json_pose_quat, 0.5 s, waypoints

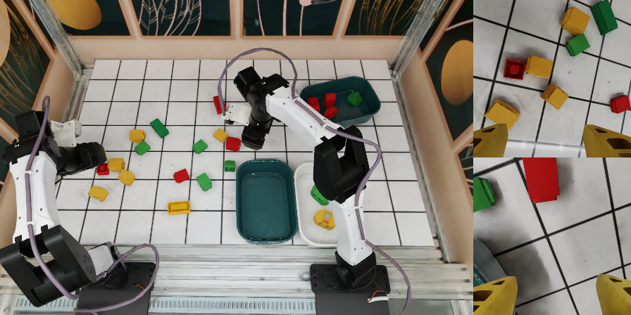R 385 -65 108, 16 6 -99, 94 -31 13, 56. L 265 374 170, 46 -13 -88, 21 -94 25, 53. Camera -163 -23 964, 48 2 -88, 1 -100 -1
{"right": {"position": [0.385, -0.065, 0.108], "rotation": [0.020, 0.805, 0.587, 0.082], "gripper": 0.056}, "left": {"position": [0.265, 0.374, 0.170], "rotation": [0.100, 0.960, 0.133, 0.225], "gripper": 0.053}}

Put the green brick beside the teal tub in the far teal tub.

{"right": {"position": [0.332, 0.003, 0.102], "rotation": [-0.043, 0.787, 0.615, 0.032], "gripper": 0.057}, "left": {"gripper": 0.054}}
